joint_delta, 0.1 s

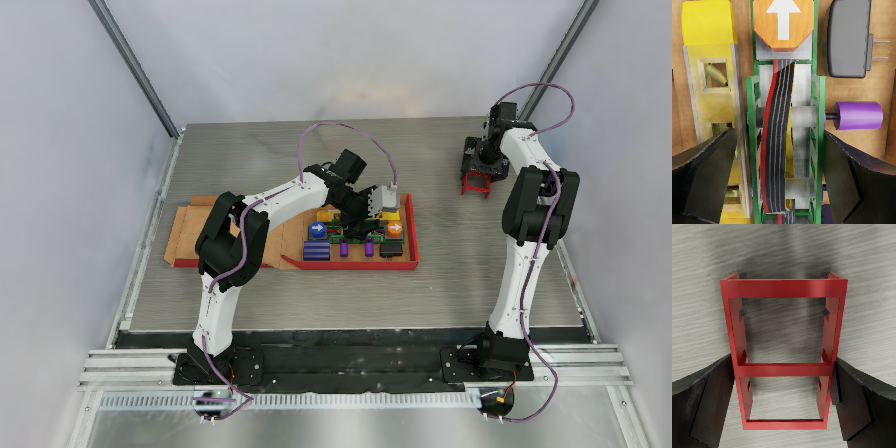R joints -9 136 116 -46 2 4, 523 -390 30, 39 -10 -91, -23 -97 0, 71. L joints -39 122 94 -37 28 48, 346 -43 51, -1 -61 -79, -100 3 -1, 68. Camera -112 24 853, 50 1 -87, -1 -100 -2

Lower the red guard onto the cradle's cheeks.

R500500500500500500458 L501484554397479498501
